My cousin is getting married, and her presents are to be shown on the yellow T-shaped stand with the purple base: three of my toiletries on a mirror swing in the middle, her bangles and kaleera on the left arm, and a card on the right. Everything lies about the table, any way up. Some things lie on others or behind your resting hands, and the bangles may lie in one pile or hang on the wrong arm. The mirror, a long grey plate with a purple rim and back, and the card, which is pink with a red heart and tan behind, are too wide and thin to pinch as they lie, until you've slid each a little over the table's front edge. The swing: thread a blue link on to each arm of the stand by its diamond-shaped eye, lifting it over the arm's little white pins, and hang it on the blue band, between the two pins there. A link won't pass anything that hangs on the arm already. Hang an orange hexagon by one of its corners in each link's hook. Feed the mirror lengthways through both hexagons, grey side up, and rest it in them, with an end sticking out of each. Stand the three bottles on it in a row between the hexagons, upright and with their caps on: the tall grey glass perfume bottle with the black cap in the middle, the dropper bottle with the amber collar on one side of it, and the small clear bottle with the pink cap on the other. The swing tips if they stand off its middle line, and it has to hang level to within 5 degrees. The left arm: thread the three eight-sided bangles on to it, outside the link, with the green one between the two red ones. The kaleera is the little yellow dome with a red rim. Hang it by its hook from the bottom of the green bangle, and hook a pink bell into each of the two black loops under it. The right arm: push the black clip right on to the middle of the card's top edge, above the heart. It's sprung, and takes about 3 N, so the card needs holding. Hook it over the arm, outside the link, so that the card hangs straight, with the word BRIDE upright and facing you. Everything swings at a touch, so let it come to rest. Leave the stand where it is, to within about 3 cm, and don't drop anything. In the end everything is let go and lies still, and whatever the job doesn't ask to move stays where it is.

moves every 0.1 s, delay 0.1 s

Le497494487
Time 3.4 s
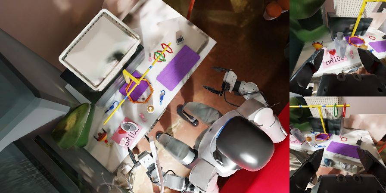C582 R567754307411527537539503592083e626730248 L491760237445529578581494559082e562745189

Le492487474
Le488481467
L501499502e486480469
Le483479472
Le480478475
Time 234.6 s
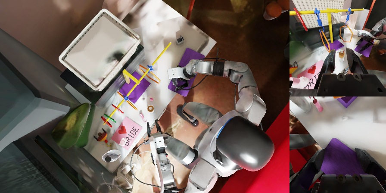C582 R535790307455586475483519597075e593729306 L507751258476525594597499525024e531726172

R505503499
R505503499
R505503499
R505504499
R505504499
R504503499
R504503499
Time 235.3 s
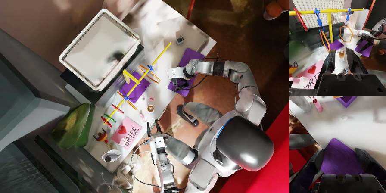C582 R535790307455586475483519597075e593729306 L507751258476525594597499525024e531726172

R504503499
R504503499
R500501501
R496499503
R496491503
R497483502
R498480500500503502469
R496480499499506505469
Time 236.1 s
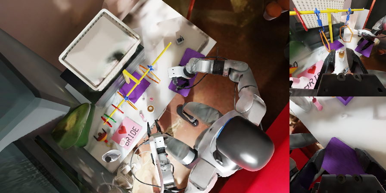C582 R536788307458587474486521597068e593728307 L507751258476525594597499525024e531726172

R497486497497510508482
R499489497497512509500
R499490499497513510500
R497489500497513510500
R497489501497513511500
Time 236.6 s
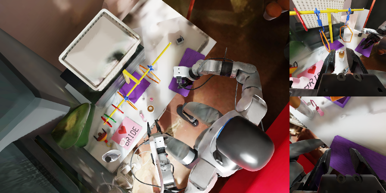C582 R540786305449583477500527596044e601729304 L507751258476525594597499525024e531726172

R497489500497513511500
R497490500497513511500
R496489500498514510500
R498489499497516511500
R500489498496517512500
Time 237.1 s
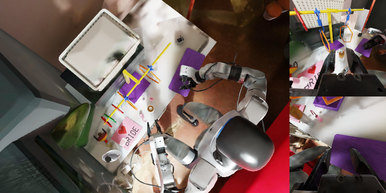C582 R543785304437576484518534592044e610731298 L507751258476525594597499525024e531726172

R501489498495518513500
R501489498496518513500
R502489498496517512500
R502490497497516512500
R503490496497515511500
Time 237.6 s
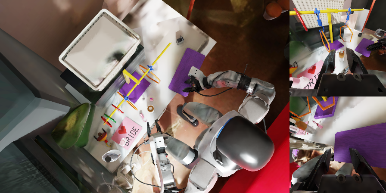C582 R547784301426567496536545581044e619734288 L507751258476525594597499525024e531726172

R504491495497514510500
R504492495498512509500
R504493494498511509500
R504494492498509508500
R504495490498507508500
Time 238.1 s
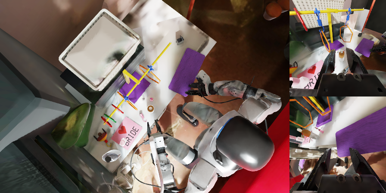C582 R551784298419558508546555570044e625734277 L507751258476525594597499525024e531726172

R504495489498506507500
R505496487498505507500
R505498487497505507500e503500477
R504498488497506508500e501500477
R505500490496506508500
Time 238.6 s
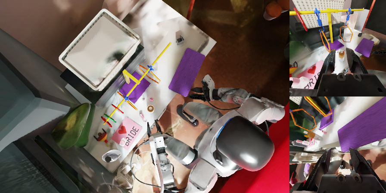C582 R553783293415551513547563562044e627734268 L507751258476525594597499525024e531726172

R505500492495506508500
R504501491493507509500
R503502491491508510500
R502502493489509511500
R502503494488509512500
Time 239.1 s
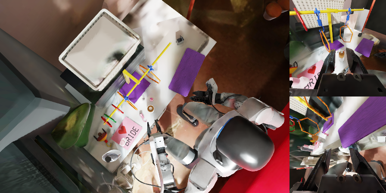C582 R555784291411542518545574551044e626735262 L507751258476525594597499525024e531726172

R502503496487510513500
R501503499487511513500
R500503500487510513500
R499503500487509512500
R500504499488509511500
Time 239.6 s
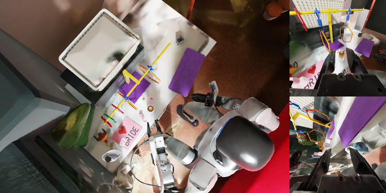C582 R556786290407528524535589529044e622737259 L507751258476525594597499525024e531726172

R500504499488508511500
R500504499489508510500
R500503499489507510500
R499503498489507510500
R499504498489507510500
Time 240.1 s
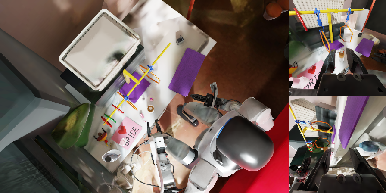C582 R555787292407518532522597511044e618740259 L507751258476525594597499525024e531726172

R499505498489507509500
R500505498489507509500
R500503497492505506500
R501502496496502503500
R500500496
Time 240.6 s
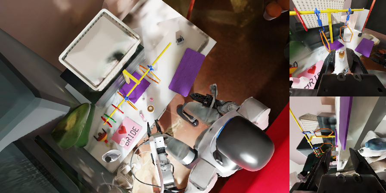C582 R555788293408511538510599496044e615743259 L507751258476525594597499525024e531726172

R499501495
R499500496
R499500496
R499500496
R499500496
R499500496
R499500496
R499500496
R499500496
R499500496
R499500496
R499500497
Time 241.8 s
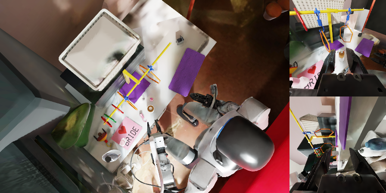C582 R555789292408511539510599496044e614743259 L507751258476525594597499525024e531726172

R500500498
hold
hold
hold
R490501503
R480502507
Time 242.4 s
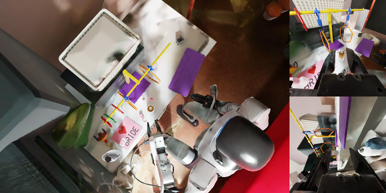C582 R555789292408511538510599495044e614743260 L507751258476525594597499525024e531726172

R477503509
R480505508
R485506506
R487506506
R493504504
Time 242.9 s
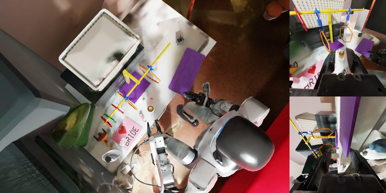C582 R546789295408510538509599495044e609745262 L507751258476525594597499525024e531726172

R497503502
R499501501500501499460
R499501501500501499460
R498500501500500500471
R498498502501500501491
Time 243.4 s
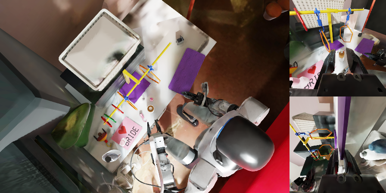C582 R545790295408511539510599495007e608746262 L507751258476525594597499525024e531726172

hold
hold
hold
R499493501
R499485500
R499476501
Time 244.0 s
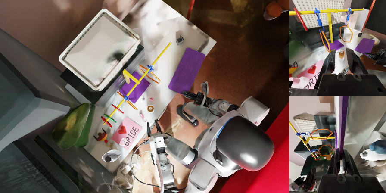C582 R545790295409512539511599495005e609746262 L507751258476525594597499525024e531726172

R497470502
R495476502
R495485501
R496494500
R498496500
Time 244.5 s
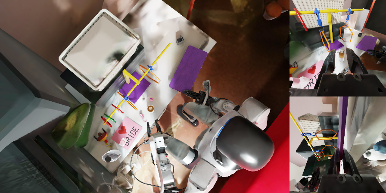C582 R545783296409512539511599495005e613743258 L507751258476525594597499525024e531726172

R499496500
R499496500
R499496500
R498497500
R498497500
R499497500
R499497500
R499497501
R499497501
R499498500
R499498500
R499498500
R499498500
R499498500
R499498500
hold
R501497503505498497496
R503495506511496494496
R505494507515495491496
R505494508516495491496
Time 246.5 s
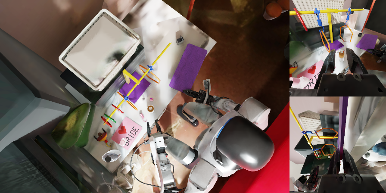C582 R545781297408512537514599503005e614743259 L507751258476525594597499525024e531726172

R505494508516496491496
R505494509515496491496
R505494509514496492496
R504494508514496492496
R504495509514497492496
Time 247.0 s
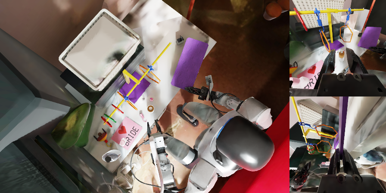C582 R548779299407517533525593525005e618741261 L507751258476525594597499525024e531726172

R505495509515497492496
R505494510515497492496
R505494510516497492496
R505494510517497492496
R505494511517497491496
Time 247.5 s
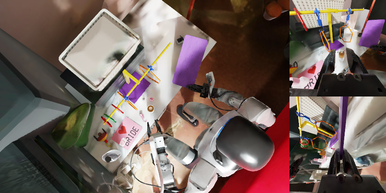C582 R549777302407521530534583545005e621739263 L507751258476525594597499525024e531726172

R506494511518497490496
R505494511519497490496
R505493512520496491496
R505493512520496491496
R506493512520496490496
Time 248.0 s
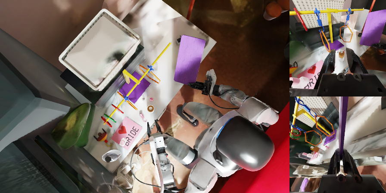C582 R551776305408527529540564566005e623737265 L507751258476525594597499525024e531726172

R505493512521497490496
R505492512520497490496
R504492511519497491496
R504493511519497491496
R504493511519497492496
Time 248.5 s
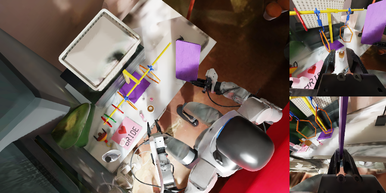C582 R553775308411533530542537583005e625735268 L507751258476525594597499525024e531726172

R504493511518497492496
R504492511518497492496
R504492511518497492496
R504492511519497492496
R504492511519496492496
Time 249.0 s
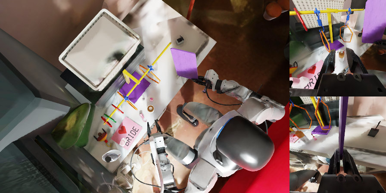C582 R555773310413538532539511591005e627733270 L507751258476525594597499525024e531726172

R503491511520496492496
R504490513521496491496e503497502
R504489514522496490496
R505489517522497490496
R506489517522497490496
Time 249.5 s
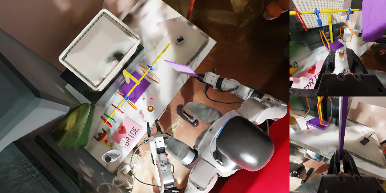C582 R556772313416541535530481594005e628731272 L507751258476525594597499525024e531726172

R506489519521497491496
R505488519521497491496
R505487521520497491496
R505486521519498492496
R505485523518498493496
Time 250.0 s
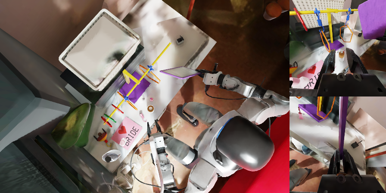C582 R558769318420544540517453587005e630729275 L507751258476525594597499525024e531726172

R504485523517499494496
R504484525516499494496
R503483526515499495496
R503481530516499494496
R504480532516499494496
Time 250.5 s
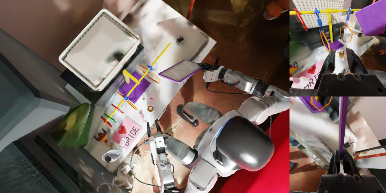C582 R560766325423545544507436577005e630726280 L507751258476525594597499525024e531726172

R506479537518499492496
R507478539519499492496
R506478539519499492496
R504480538518499492496
R500483536516499492496
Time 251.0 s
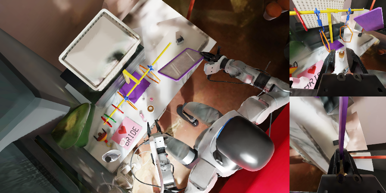C582 R561761337427546550493421561005e629723286 L507751258476525594597499525024e531726172

R498485535516499492496
R494491533514499492496
R493495531513499491496
R489500529512499491496
R487503527511499490496
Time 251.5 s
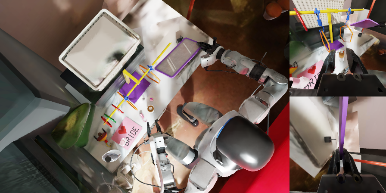C582 R558760347430547554479414547005e624722294 L507751258476525594597499525024e531726172

R486505524509499491496
R489504522508499492496
R491502520507500494496
R495498515506501497496
R494495514505501499496
